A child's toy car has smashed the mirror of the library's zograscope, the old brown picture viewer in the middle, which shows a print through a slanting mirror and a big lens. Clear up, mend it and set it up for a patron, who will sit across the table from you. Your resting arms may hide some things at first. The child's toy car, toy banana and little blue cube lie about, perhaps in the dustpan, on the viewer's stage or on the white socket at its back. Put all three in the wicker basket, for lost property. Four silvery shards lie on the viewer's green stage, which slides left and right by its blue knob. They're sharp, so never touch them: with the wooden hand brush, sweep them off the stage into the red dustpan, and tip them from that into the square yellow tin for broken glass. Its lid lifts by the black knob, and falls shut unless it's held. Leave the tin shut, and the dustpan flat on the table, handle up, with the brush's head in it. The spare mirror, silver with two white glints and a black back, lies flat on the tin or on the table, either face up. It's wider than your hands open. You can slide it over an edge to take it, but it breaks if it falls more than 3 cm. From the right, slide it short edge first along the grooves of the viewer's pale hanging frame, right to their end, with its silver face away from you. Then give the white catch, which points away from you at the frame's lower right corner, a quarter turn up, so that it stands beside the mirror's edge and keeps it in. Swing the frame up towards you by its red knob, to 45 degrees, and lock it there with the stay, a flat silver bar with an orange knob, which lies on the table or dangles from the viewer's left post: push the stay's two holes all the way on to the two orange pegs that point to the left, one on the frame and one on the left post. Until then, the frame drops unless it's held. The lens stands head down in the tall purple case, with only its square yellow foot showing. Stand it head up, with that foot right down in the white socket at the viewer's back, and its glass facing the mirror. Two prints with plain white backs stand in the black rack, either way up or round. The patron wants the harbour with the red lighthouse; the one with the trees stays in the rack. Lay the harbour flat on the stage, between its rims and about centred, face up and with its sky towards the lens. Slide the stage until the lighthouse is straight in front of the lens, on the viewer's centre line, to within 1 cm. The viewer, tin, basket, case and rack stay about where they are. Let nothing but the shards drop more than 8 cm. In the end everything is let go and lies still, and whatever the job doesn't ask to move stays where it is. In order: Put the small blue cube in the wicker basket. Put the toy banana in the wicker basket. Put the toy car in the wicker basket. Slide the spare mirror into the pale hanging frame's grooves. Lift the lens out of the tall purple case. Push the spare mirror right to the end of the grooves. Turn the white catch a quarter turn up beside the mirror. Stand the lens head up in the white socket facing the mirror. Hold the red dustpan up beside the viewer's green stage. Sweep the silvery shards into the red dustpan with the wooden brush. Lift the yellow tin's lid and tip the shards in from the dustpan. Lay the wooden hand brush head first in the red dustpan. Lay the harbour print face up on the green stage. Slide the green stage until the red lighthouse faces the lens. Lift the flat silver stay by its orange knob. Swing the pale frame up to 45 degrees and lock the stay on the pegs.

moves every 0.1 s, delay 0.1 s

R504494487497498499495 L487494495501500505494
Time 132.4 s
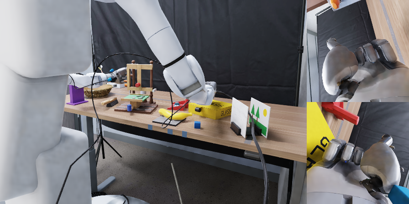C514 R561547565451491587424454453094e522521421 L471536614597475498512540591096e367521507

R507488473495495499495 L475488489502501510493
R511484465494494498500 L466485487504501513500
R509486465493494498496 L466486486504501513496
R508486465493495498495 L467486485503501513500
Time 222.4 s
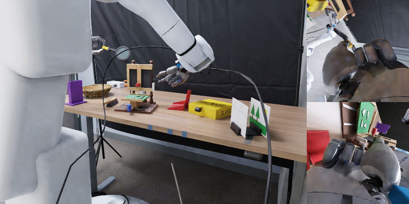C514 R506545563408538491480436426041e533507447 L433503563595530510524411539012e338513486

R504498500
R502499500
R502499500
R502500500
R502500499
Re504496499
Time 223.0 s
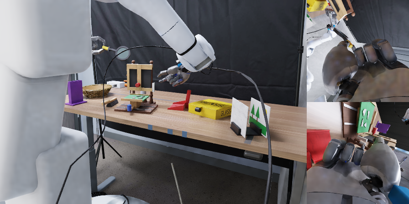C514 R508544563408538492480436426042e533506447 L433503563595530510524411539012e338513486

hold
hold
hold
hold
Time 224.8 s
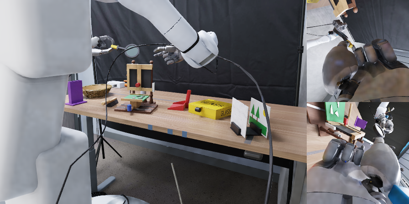C514 R501510563403520490499451413041e536504447 L445502563596525511517412545012e344518484

R487493497502498504500 L506498500
R487495497502498505500e500501498 L506498500500499499492
R490496498502498504500e501500498 L505498500
R493501498500498502500 L504499499
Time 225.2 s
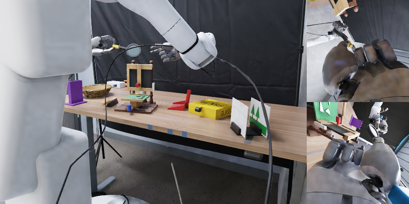C514 R496507562402514488504454411041e535505446 L447502563596524512516412545012e345519483

R493498499500499502500 L504500499499500499492
R492497498501499503500 L504500500
R492497498501499503500 L504499500
R494498499501499503500 L503499501
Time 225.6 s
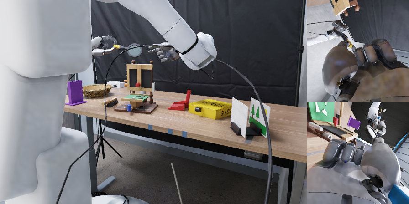C514 R494506562402512487507455411041e535505446 L448502563597523512515412546012e346520483

R497498500 L502499500
hold
hold
hold
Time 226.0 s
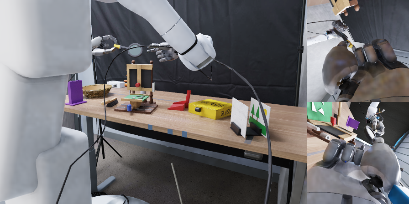C514 R493505562401510486508456411041e534506446 L448501563597523512515412546011e347520483

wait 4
R491501498
R485503498499501501500
R483504497
R487504498499501501500
R489502498
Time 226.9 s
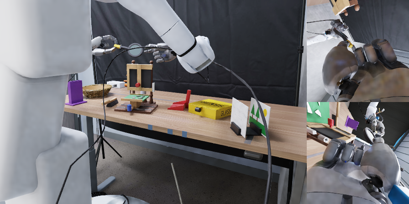C514 R488506561401509487507455411041e533508444 L448501563597523512515412546011e347520483

R490501499
R491501499
R492501499
R491502499
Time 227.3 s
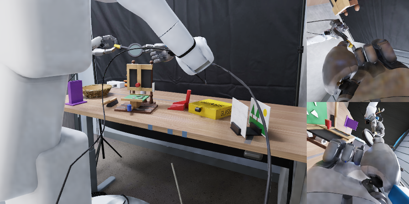C514 R485506560401508488507455411041e532509443 L448501563597523512515412546011e347520483

R492502499
R495502499499500500460
R498502500499500500460
R499501501500500500490
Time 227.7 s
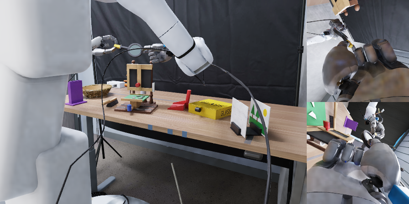C514 R483507560401508488507455411010e532510443 L448501563597523512515412546011e347520483

R499500500500500500494
R499500500500500499494
R499500500500500499494
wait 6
L500500500500500500532
L500500500500500500532
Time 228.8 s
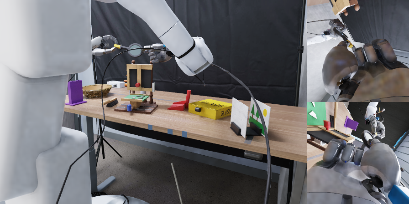C514 R483507560401509488507455411009e532510443 L448501563597523512515412546013e347520483

L500500500500500500522
R502499501
R502499501
R502499501
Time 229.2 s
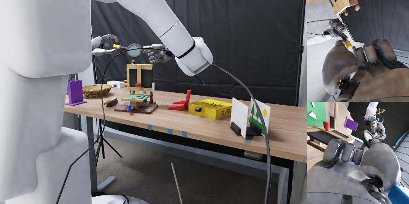C514 R482507560401509487507455411009e532510443 L448501563597523512515412546037e346520483

hold
L487497499
L473494497
L468497495503501506500
L471502492506503511500
R501500506502499493494 L478508490508505514500
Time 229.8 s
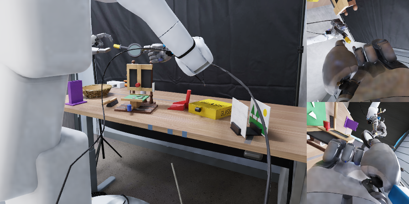C514 R482507560401509488507455411009e532509443 L440500561596527511520412544037e341516482

R502499512505498485494 L485513490509505516500
R503492517506498481494 L490517490509505517500
R504488520506498481494 L493517489509505517500
R504485523506498480494 L495519489509505517500
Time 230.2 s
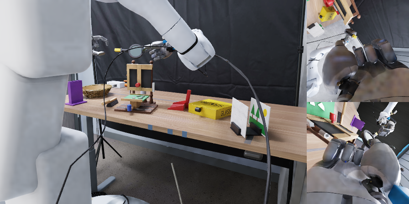C514 R484506565405528487500459409009e535504448 L435506557588546508541415531037e333509485

R505483525505498480494 L496519489509505517500e483478507
R504481526505498480494 L498520489509505517500e483477507
R504480527505498480494 L499522490509505517500
R504481527504498481494 L500523491509505517500
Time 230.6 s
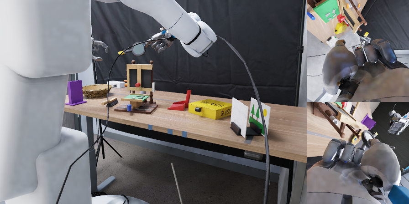C514 R486501575417554489491467406009e537493459 L434514553576565510562424518037e328501487

R504481527503499481494 L500521492509505517500
R503482526503499480494 L501521492508505517505
R502483525503499479494 L502521492508505517505e491479511
R502486523503499480494 L503522493509505517500e493479512
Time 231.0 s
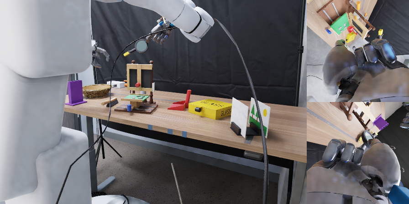C514 R489495586434575491484475405009e537481469 L434523551559580514580440506040e325496491

R502488522503499480494 L503524494509505517500
R501491520502499480494 L503525495508505517500
R500493517502499479494 L504525496508505517500
R499497514501499479494 L505524498508505517500
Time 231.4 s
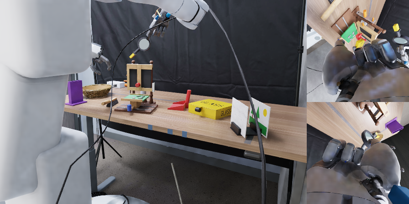C514 R490491594457590494478484404009e534469478 L434534549539590521592461495041e324489497

R498500512501500480494 L506524498508505517500
R497505509501500480494 L505525500508505517500
R496510505500499479494e491480510 L505527501508505517500
R492516500499499479494e491483509 L504529504508505517500e517494531
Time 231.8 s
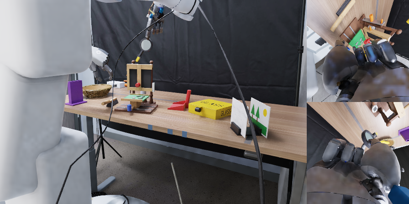C514 R490492599483599496474492404009e529462483 L436544550518594530598485487041e326482506

R492519498500499478494 L504530505507506518500e522508531
R489527491498498480494 L506528508507506516500
R487534486497498481494 L508526512507505515500
R491525489498499487494 L506517508505503509500
